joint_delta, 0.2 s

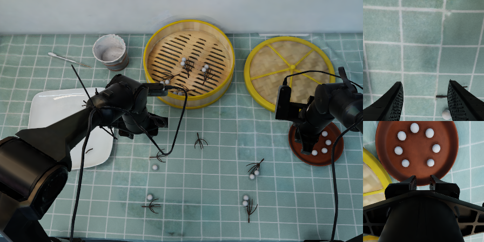R joints 3 100 -53 0 46 -72, 291 -277 52, 1 0 -100, -97 25 -1, 23. L joints -29 107 -67 -2 54 -29, 293 130 60, -2 3 -100, 2 -100 -3, 42. Camera -1 0 855, 38 3 -92, 1 -100 -3

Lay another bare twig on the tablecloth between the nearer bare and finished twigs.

R500500500500500500499 L608432599495462657509
